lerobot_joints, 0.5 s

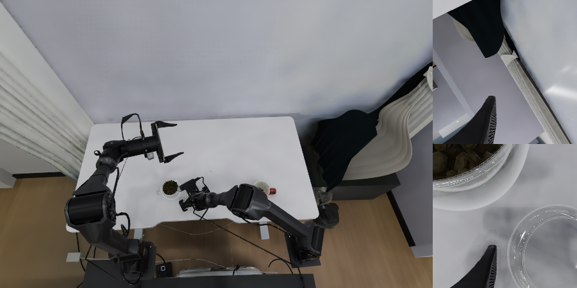R joints 63 148 -87 -48 20 80, 258 114 27, 36 20 -91, 47 -88 -1, 99. L joints 9 93 -57 -84 69 -30, 365 147 404, 35 -89 -28, 86 19 48, 99. Camera -108 31 1160, 50 -3 -86, -6 -100 1
{"right_j1.pos": 63.4, "right_j2.pos": 147.9, "right_j3.pos": -87.1, "right_j4.pos": -47.9, "right_j5.pos": 20.4, "right_j6.pos": 80.4, "right_grip.pos": 99, "left_j1.pos": 8.6, "left_j2.pos": 93.2, "left_j3.pos": -57.4, "left_j4.pos": -83.6, "left_j5.pos": 69.1, "left_j6.pos": -29.7, "left_grip.pos": 100}

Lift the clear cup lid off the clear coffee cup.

{"right_j1.pos": 62.9, "right_j2.pos": 148.6, "right_j3.pos": -87.4, "right_j4.pos": -48.4, "right_j5.pos": 20.5, "right_j6.pos": 81.2, "right_grip.pos": 100, "left_j1.pos": 8.6, "left_j2.pos": 93.2, "left_j3.pos": -57.4, "left_j4.pos": -83.6, "left_j5.pos": 69.1, "left_j6.pos": -29.7, "left_grip.pos": 100}
